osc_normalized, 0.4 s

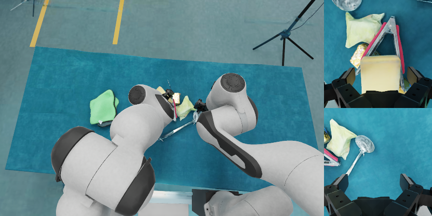R 365 -149 204, 0 -1 -100, -43 -90 1, 85. L 460 41 91, 26 -30 -92, -60 69 -40, 85. Camera 80 53 1109, 33 0 -94, 4 -100 1

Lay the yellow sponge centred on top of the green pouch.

[0.000, 0.000, 0.000, 0.000, 0.000, 0.000, -1.00, 0.009, -0.014, -0.032, 0.000, 0.000, 0.000, -1.00]
